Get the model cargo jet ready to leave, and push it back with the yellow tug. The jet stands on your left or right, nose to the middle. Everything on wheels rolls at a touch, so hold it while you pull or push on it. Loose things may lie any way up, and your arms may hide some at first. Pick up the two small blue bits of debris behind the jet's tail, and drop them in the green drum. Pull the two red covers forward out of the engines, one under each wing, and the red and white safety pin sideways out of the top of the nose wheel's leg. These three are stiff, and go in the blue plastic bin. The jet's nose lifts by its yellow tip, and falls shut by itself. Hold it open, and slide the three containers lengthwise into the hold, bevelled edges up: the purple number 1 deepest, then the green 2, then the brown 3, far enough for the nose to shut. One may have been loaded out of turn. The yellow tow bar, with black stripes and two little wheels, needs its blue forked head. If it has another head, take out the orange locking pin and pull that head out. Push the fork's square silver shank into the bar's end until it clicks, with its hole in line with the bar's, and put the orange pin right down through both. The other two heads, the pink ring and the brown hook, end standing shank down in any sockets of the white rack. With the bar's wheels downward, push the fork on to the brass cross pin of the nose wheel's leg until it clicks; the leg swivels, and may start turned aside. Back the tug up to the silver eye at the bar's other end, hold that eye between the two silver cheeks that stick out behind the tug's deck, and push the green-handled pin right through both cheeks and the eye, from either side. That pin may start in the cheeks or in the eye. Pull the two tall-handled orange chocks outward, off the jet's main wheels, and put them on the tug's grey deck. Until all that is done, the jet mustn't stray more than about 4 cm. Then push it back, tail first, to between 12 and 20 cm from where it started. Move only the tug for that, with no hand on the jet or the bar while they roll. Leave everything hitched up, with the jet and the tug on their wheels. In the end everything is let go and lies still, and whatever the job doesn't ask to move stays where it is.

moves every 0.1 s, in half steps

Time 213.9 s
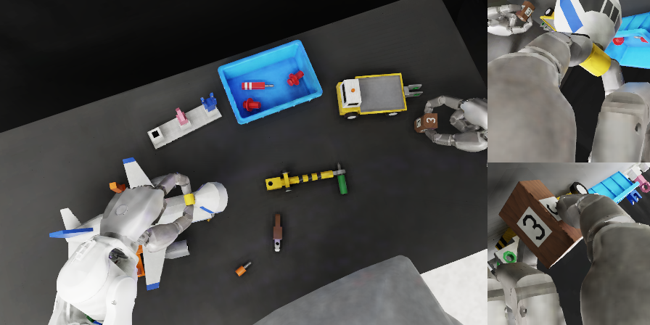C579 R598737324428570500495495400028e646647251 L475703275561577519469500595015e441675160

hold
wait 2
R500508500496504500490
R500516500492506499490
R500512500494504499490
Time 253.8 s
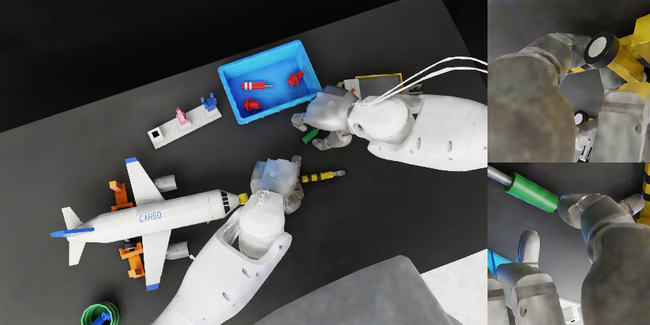C579 R535740317490599491566500425027e613638282 L528746293535594507481500598010e460684201

hold
hold
L496472505507508499492e480490502
L486412507523524492492e435466500
L481372498532534487492e408446497
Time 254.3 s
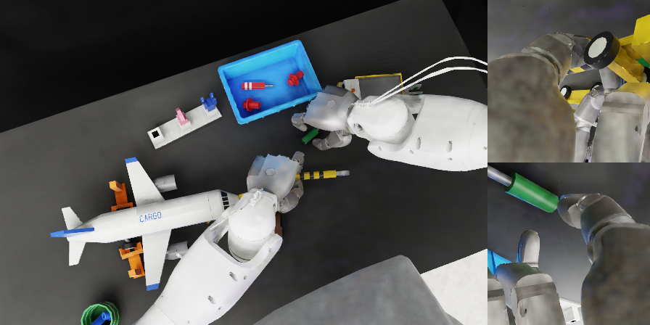C579 R535740317490599491566500425027e613638282 L527733293540591512493490599010e453681201

L483400488523528492492e426452494
L490462493510512498492e469480495
L496494500
hold
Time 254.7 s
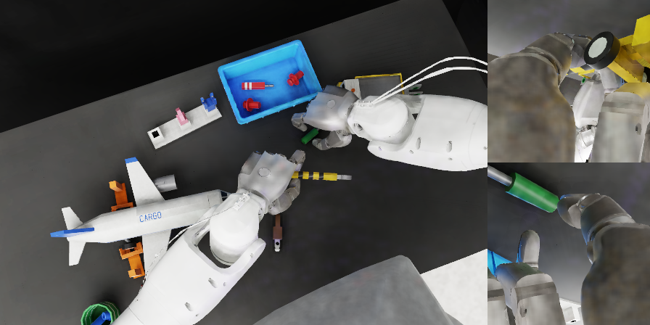C579 R535740317490599491566500425027e613638282 L526724292543589515502483598010e445675201

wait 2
L499492502503502499492e495496502
L495474507513510499492e482482507
L490450509526522500492e465462511
L482430507535532500492e451446512
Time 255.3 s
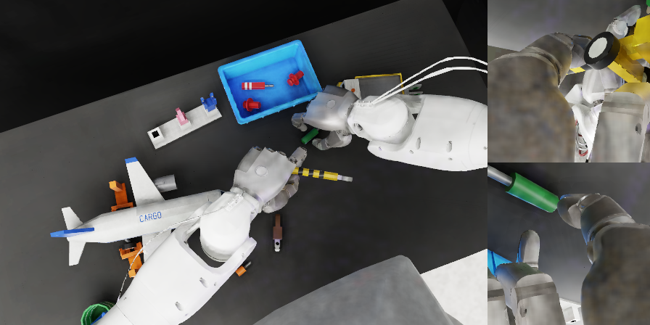C579 R535740317490599491566500425027e613638282 L525716293547586521514469594010e440669202

L475416498541538500492e444432509
L466412483546544505492e440420503
L459414469545548506492e442414493
L451420457544548510492e448416484
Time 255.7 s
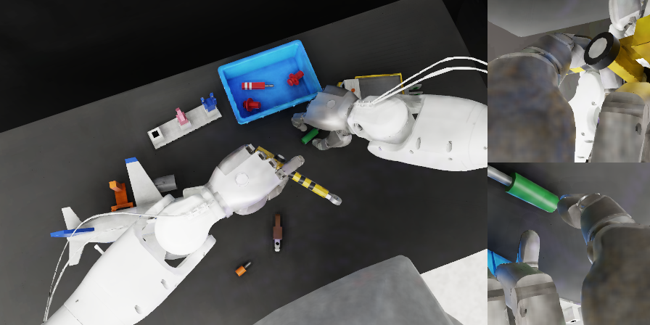C579 R535740317490599491566500425027e613638282 L518698287554578531545442568010e428653202

L449430447541544511492e456420475
L450442444535540511492e464428472
L454454450528534510492e473442471
L464466463523524508492e482460475
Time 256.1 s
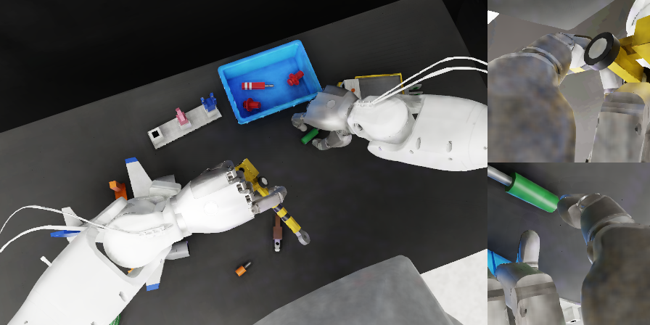C579 R535740317490599491566500425027e613638282 L508686275558574534565433536010e421639197

L477482477513514506492e489476484
L491494492504506502492e496492494
hold
hold
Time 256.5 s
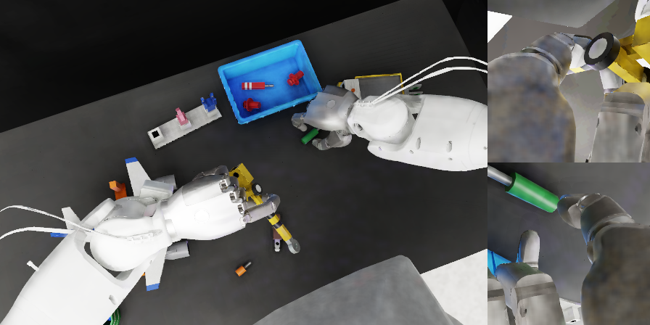C579 R535740317490599491566500425027e613639282 L506685273558574534567433531010e420637195

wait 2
R499500497497504501500e503502499
R496500494488512502500e506508496
R496500485479522504500e512518492
R494498478468530508500e519524486
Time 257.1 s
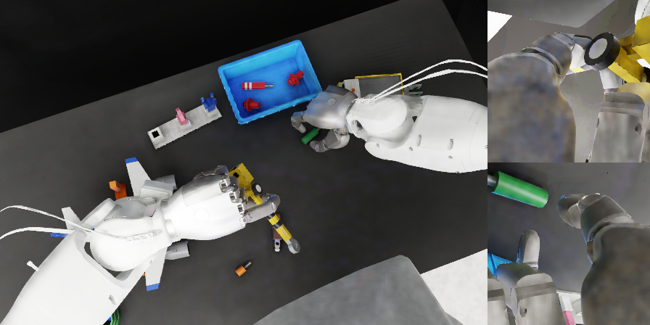C579 R533739315486597481556492417027e615641281 L506685273558574534567433531010e420637195

R495496472457536510500e522528483
R493488466450538511500e527532479
R494478463444538513500e531532474
R495466461441536516500e532530472
